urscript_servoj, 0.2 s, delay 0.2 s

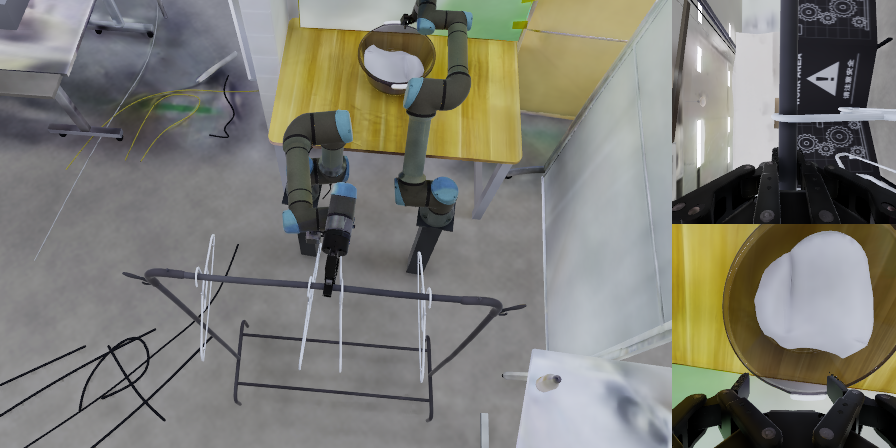R joints 95 -56 58 -110 -85 -10, 787 -76 282, 28 13 -95, -29 96 4, 88. L joints 285 -81 69 -167 -104 -89, -671 48 759, -100 -2 -3, 3 1 -100, 20. Camera -1096 -58 2191, 40 8 -91, 18 -98 0
servoj([1.6583, -0.9779, 1.0158, -1.9223, -1.4823, -0.1676]) # right
rq_move(0) # right
servoj([4.9828, -1.4098, 1.2068, -2.9231, -1.8203, -1.5612]) # left
rq_move(197) # left

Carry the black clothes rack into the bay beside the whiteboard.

servoj([5.0223, -1.4084, 1.1974, -2.9236, -1.8483, -1.5702]) # left
rq_move(255) # left
